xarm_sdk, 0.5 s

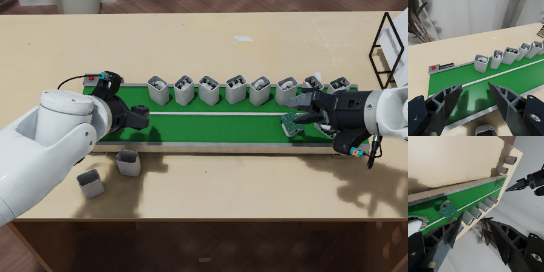R 564 -136 139, 44 71 -55, -15 66 73, 49. L 588 188 110, 69 -21 -69, -30 -95 -1, 51. Camera 3 -3 869, 57 4 -82, 4 -100 -2
right.set_servo_cartesian([564.0, -136.3, 139.1, 127.0, 23.3, 165.1])
right.set_gripper_position(520)
left.set_servo_cartesian([587.7, 188.4, 109.7, -179.2, -46.4, -18.2])
left.set_gripper_position(538)

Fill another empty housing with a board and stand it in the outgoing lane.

right.set_servo_cartesian([574.1, -171.1, 125.1, 140.7, 31.4, 186.9])
right.set_gripper_position(528)
left.set_servo_cartesian([517.9, 220.3, 93.6, -179.5, -46.1, -2.8])
left.set_gripper_position(545)
